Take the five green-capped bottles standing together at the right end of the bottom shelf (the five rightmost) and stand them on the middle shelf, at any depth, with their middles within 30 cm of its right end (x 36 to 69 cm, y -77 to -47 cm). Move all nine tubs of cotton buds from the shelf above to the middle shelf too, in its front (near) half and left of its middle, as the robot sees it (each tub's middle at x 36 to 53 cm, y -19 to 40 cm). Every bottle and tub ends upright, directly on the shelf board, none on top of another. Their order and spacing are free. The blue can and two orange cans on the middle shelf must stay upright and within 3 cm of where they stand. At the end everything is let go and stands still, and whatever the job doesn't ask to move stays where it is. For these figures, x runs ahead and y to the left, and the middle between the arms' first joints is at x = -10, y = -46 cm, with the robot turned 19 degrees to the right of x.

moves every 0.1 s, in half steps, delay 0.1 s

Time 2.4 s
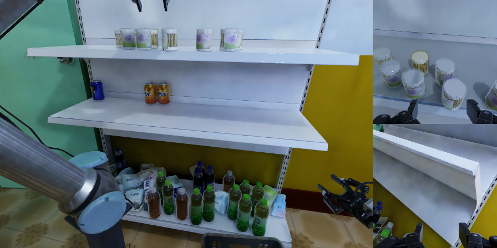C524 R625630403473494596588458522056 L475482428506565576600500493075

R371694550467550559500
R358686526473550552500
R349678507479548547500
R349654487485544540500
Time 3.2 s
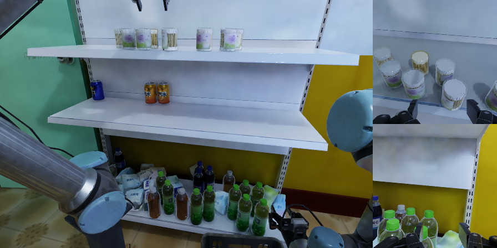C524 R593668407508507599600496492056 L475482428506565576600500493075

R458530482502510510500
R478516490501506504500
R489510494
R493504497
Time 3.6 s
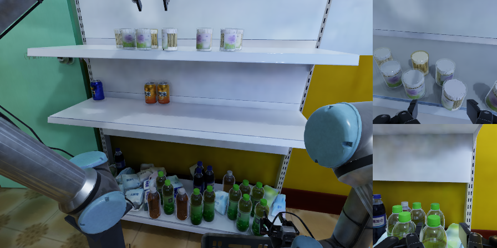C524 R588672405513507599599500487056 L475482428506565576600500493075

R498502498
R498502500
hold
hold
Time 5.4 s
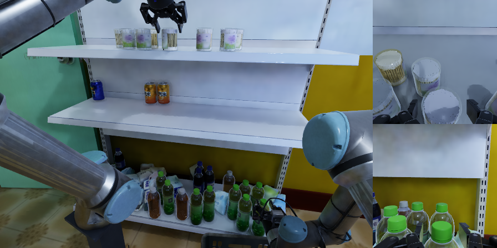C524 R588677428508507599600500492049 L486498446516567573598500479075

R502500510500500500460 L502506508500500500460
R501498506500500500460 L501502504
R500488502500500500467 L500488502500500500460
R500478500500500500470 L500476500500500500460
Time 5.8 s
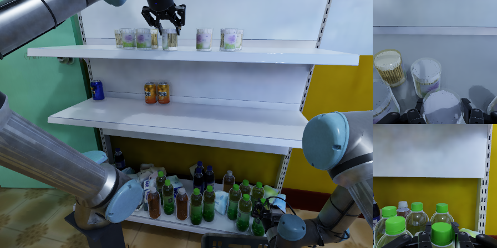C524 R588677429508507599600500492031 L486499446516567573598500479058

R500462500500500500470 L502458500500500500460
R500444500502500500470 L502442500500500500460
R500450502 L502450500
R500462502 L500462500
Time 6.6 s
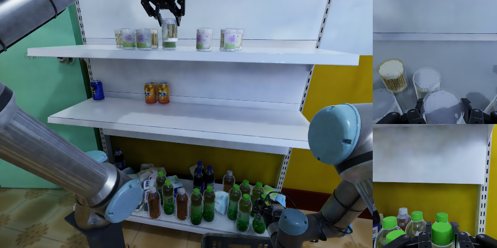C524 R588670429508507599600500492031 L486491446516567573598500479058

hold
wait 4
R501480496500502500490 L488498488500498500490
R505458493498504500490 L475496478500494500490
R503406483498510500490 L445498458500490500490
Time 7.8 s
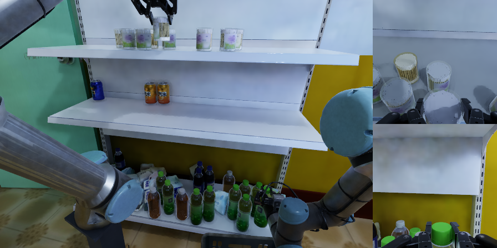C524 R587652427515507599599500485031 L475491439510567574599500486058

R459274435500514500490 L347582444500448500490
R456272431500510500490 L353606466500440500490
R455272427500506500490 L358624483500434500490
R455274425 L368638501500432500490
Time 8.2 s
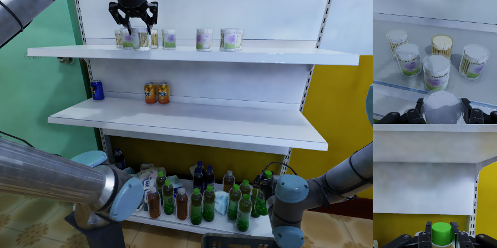C524 R582625420520507598598500480031 L457502433494567574600500508058

R455274423 L376648512500434500490
R456274423 L384654523500438500490
R458272423500498500490 L390656530502440500490
R461270424 L393658537502446500490
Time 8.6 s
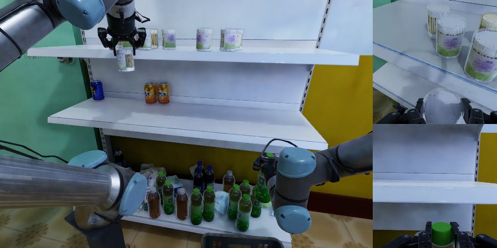C524 R576595410521507598598500479031 L441522436472567569593500537058

R463268424 L396658541502450500490
R466266431500496502490 L397658545500456500490
R470264439500494502490 L399658548500460500490
R475268464500494502490 L398656552500464500490
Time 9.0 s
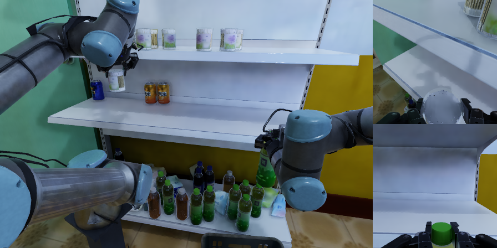C524 R572571403519507598598500480031 L431538440461567563585500553058

R481272485500494500490 L399654556500468500490
R490300533500494500490 L397650565500476500490
R498326574500494500490 L396646571500482500490
R510368626500494500490 L394630586502496500490
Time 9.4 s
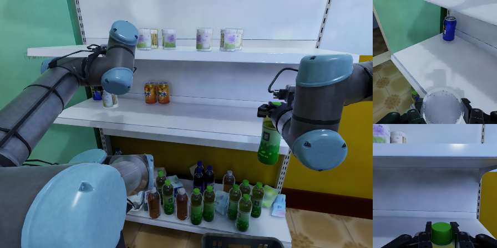C524 R570546404517507598599500483031 L419556448453567557578500563058

R521404669500494500490 L393616598502508502490
R528446696500494500490 L399586607502524502490
R533474710 L406560612502538502490
R532500696 L421536605502546502490
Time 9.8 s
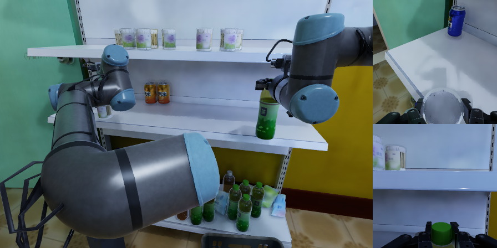C524 R572535424514507599599500485031 L407569460456568559581500559058

R530518677500496500490 L433520597502548502490
R522528636 L451516575502540502490
R518534601 L466516554502532502490
R510530563 L480518532500520502490
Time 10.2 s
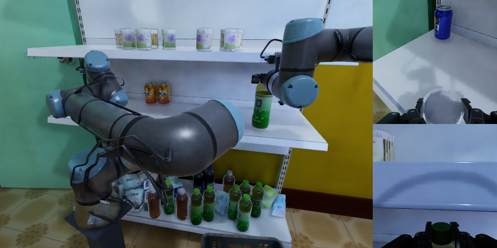C524 R575537444513507599599500487031 L399572471468567567590500543058

R507524537 L489518518500512500490
R504516520 L496514509500506500490
R502508510 L499510504
R501504504 L498506502
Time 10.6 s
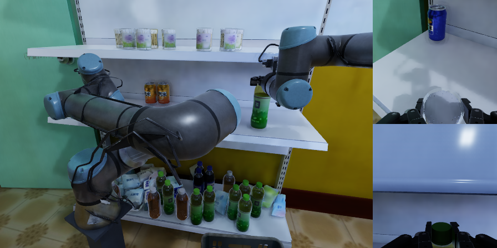C524 R576540449513507599599500487031 L398574473471567568592500539058

L500504502
hold
hold
hold
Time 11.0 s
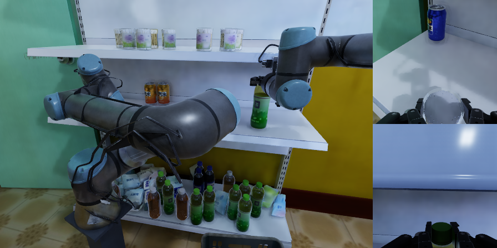C524 R576540449513507599599500487031 L398574473471567569592500539058

hold
hold
R500502498500500500526 L500502498500500500514
R499502496500500500526 L502502498500500500514
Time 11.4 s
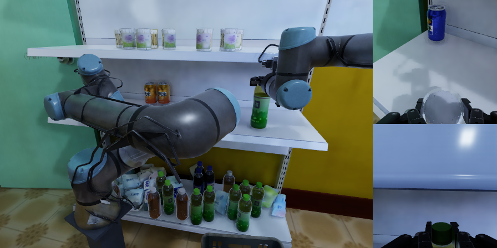C524 R576540449513507599599500487031 L398574473471567569592500539058

R497504474500500500526 L508498480500496500514
R495504452500500500526 L517494462500492500514
R487532413500504500518 L530496447500478500509
R483558379500506500500 L543502437502464500500
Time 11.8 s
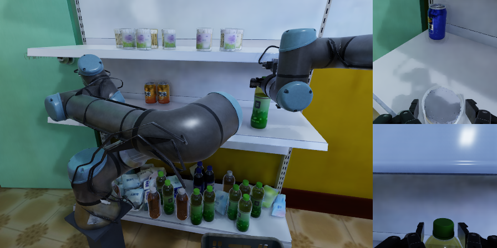C524 R576541445513507599599500487057 L399574471470567568592500540072

R478606366500510500500 L560496429502456502500
R477642362500512500500 L573484427504452501500
R476674374502512500500 L591448415505464503500
R476694387502510500500 L606416406507476503500
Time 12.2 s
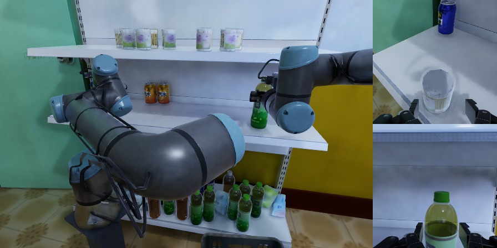C524 R573555430517507598599500483057 L407574462459567561583500556072

R475708403502508502500 L613380401507494505508
R476716417502508502500 L618360395507506505508
R477726433 L618344395505518503508
R477730445 L617334398505526503507
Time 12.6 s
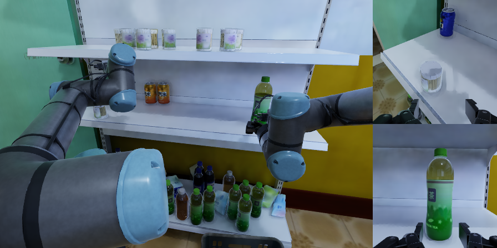C524 R570580419520507598598500480057 L421561451456566561582500558079

R480734459 L615326402505534503500
R484736469500500500500 L612322407504538501500
R488738480 L610316415504546501500
R491738487500496500500 L607310424504550501500
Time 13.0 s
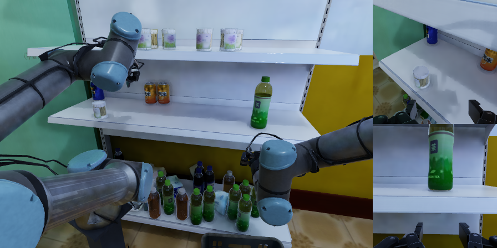C524 R568608415521507598598500479057 L435540439465564568589500546079

R495740495 L602304439504554501500
R498740500500494500500 L600300450504558501500
R500740502500492500500 L596298471506554501500
R503738504500490500500 L593298486506550501500
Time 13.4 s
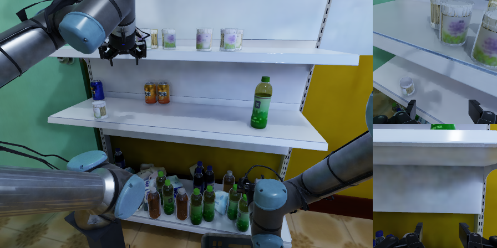C524 R567637414519507598598500481057 L448517433481563575597500524079

R502720502500490500500 L587316506506536501500
R502700500500490500500 L579334519506522501500
R502662498500492502500 L564368526504506501500
R502630498500492502500 L553396530504496501500
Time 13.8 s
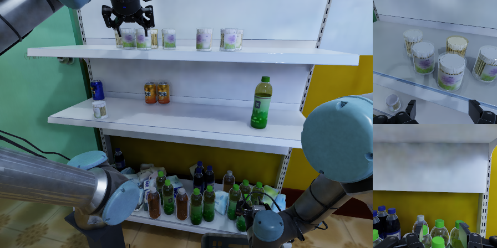C524 R567663415515507599599500485057 L458496434492561579599500510079

R500588498 L535432524502494500500
R500554500 L521458516502494500500
R500528500 L512476508
R500512502 L505486503
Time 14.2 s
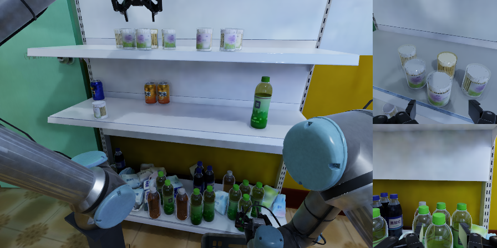C524 R567674414513508599599500487057 L462488437490561579599500513079

R500504502 L500492500
L498494498
L498496498
hold
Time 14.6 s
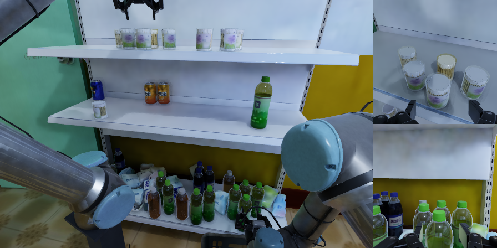C524 R567675414512507599599501488057 L463487437489560579599500513079

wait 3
R501500516 L497506515
R505502534 L496510531
R509506569 L492526563
R513514599 L487538590
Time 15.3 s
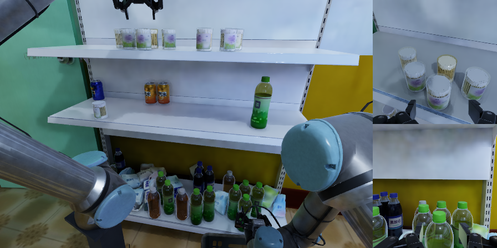C524 R568674417513507599599501487057 L462488439489560579599500513079

R516518611 L487550600
R517520617 L485556603
R514518601 L486552586
R512516583 L489548569
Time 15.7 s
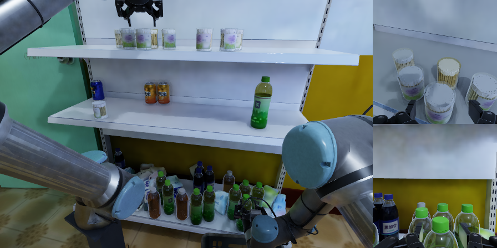C524 R569676430513507599599501487057 L461494450489560579599500514079

R509512559500500498492 L491536549
R506510540500500498492 L494526532
R505506524500500498460 L498516521500500500460
R503506514500500498460 L498510513500500500460
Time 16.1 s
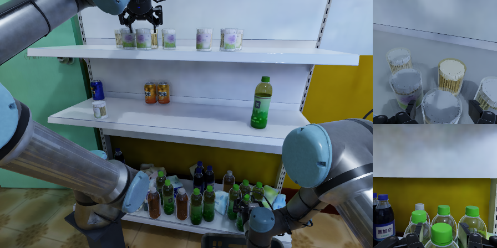C524 R570677437513507599599501487049 L460498456489560579599500513079

R502504508500500500460 L500506508500500500460
R501502504500500500460 L501504504
R500492500500500500467 L500490502500500500460
R500482498500500500470 L500478502500500500460
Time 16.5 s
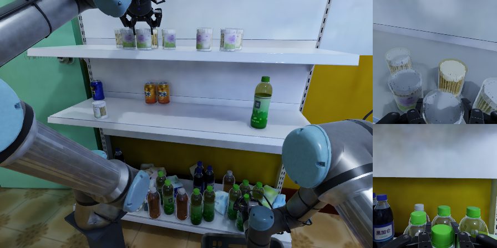C524 R570677438513507599599500487031 L460498457489560579599500514058

R500466498500500500470 L500460502500500500460
R500450498500500500470 L500442500500500500460
R500454500 L500450500
R500466500 L500464500
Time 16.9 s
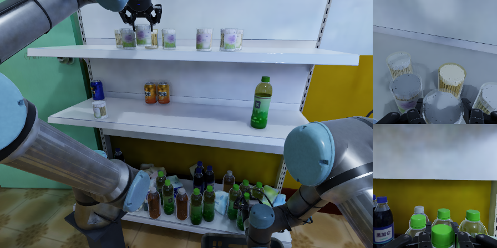C524 R570673438513507599599500487031 L460492457489560579599500514058

R500478500 L500478500
R500488500 L500490500
R500492500 L500494500
hold
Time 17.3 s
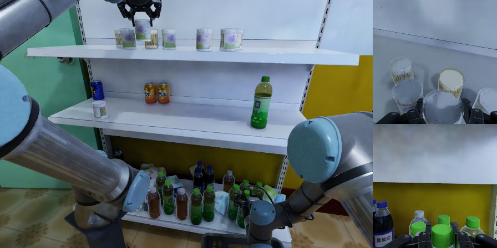C524 R570670438513507599599500487031 L460491457489560579599500514058

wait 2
R500504500
R500504500
R500482492500502500490 L493498487
R501460485500506500490 L487496474500496500490
R501410465500510500490 L470496443500492500490
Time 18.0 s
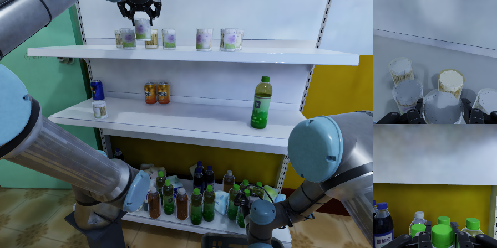C524 R571669437513507599599500487031 L459490456489560579599500514058

R502362449500516500490 L453498415500486500490
R503324432500516500490 L436514392500480500490
R505300420500518500490 L423530378500476500490
R506286413500516500490 L419558389500474500490
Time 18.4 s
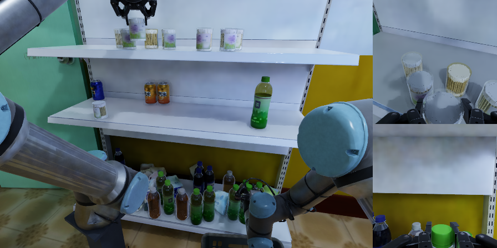C524 R571653432519507598598500481031 L454491446484561578598500520058

R507278411500514500490 L420580403500474500490
R507274411500510500490 L426610433502474500490
R509272413500508500490 L433636458502472500490
R510270415500506500490 L440656483502474500490
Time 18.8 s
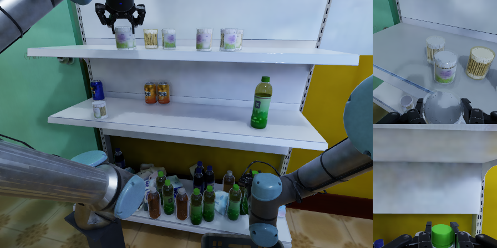C524 R572626422524507597597500476031 L445501435476561576595500530058

R512270416 L447668502500474500490
R514270416 L452676515500476500490
R516272415 L456678523500478500490
R520272415 L457680531500480500490
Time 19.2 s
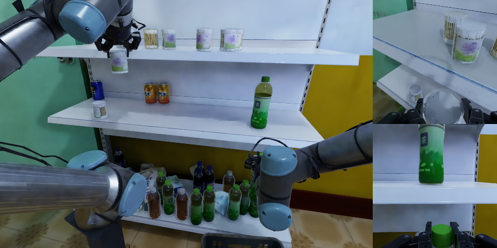C524 R573598412526506596597500474031 L438521436468560573592500540058

R524272414 L458680535500482500490
R529272421 L457678543500484500490
R535268426 L457676549500486500490
R545270450 L457670563500488500490
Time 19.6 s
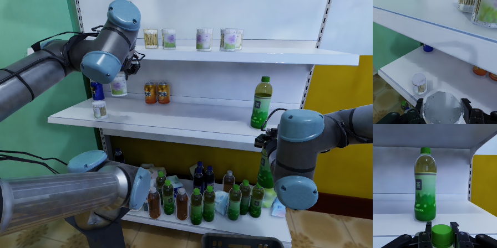C524 R576571402526507596597500474031 L433542440463561570588500547058

R555274471 L456664578502492500490
R571302519 L456644600
R581328558 L456626619
R592370608500502500490 L456598639500504502490
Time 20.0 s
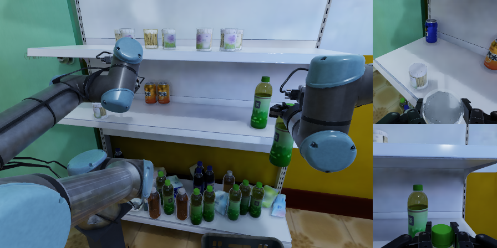C524 R583546401526507596596501474031 L429561451461560569587500550058

R600404650 L456576653500508502490
R602444678500504500490 L461554654500510502490
R601476694500506498490 L464538652500512500490
R591500684 L471528634500512500490
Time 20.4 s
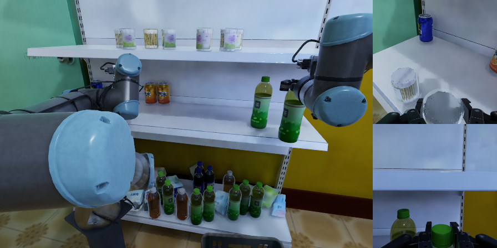C524 R594535419527506596596501473031 L424569469462560570588500547058

R580518668 L478522616500510500490
R560528631 L485520589500508500490
R543534598498502500490 L488522563
R526530562 L494520540
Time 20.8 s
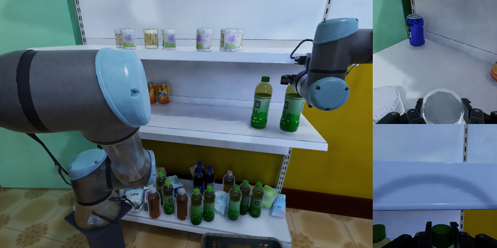C524 R603537438529506595596500471030 L421572482465560572590500543058

R515526536 L496518523
R508516519 L498512513
R504510509 L499508504
R503506506 L500506502
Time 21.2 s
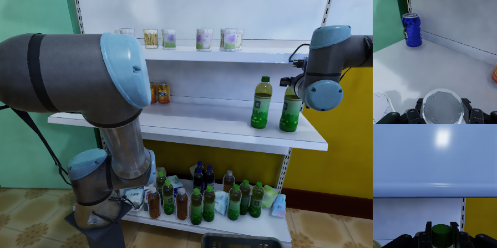C524 R605540442529507595596500471030 L421574485466560572590500543058

R501504504 L500506500
R500504502 L500504500
R500504502 L500504498
R500504500 L500504498
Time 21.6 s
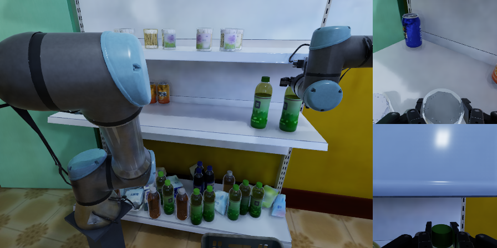C524 R605540442529507595596500470030 L421574485466560572590500543058

L500504498
L500504498
R500504498500500500526 L502504498500500500514
R500504498500500500526 L501504496500500500513
R491504477500500500526 L509500482500500500513
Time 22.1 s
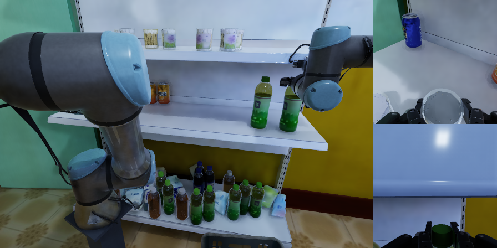C524 R605540442529507595596500470030 L421574485466560572590500543058

R486506458500502500526 L514496467498500500513
R468530421500504500518 L527490430500498500509
R452552387 L537486395498496500500
R437594374500506500500 L549478362498494498500
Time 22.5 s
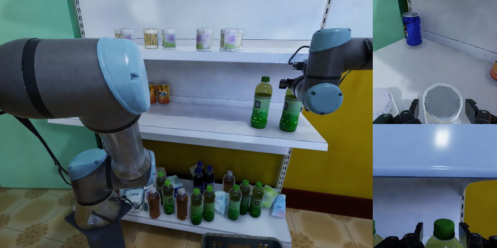C524 R603542437530507595595500470056 L423574480466560572590500543071

R428628369 L556468338498494498500
R420658381 L562442335498498498500
R416676394 L566418338498504498500
R412690413 L565386355498510498508
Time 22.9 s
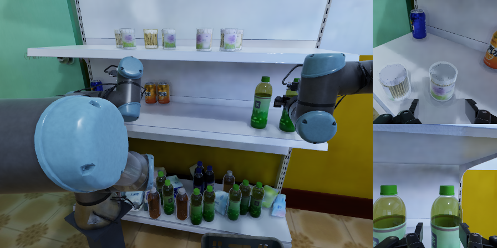C524 R594558422532507594595500468056 L430569462465562570590500544071

R409700428 L566364367498514498508
R408708449 L563344384498518498508
R409712463500498500500 L561332394498520498507
R413714480 L555322406498522498500
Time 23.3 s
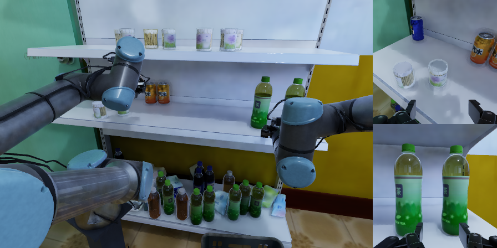C524 R583582415532507594595500468056 L439553447470563571592500539080

R416716496500496500500 L553316414500522498500
R423718515 L546312422498522500500
R428720530 L541310429498520500500
R435720543500496500500 L533306441498518500500
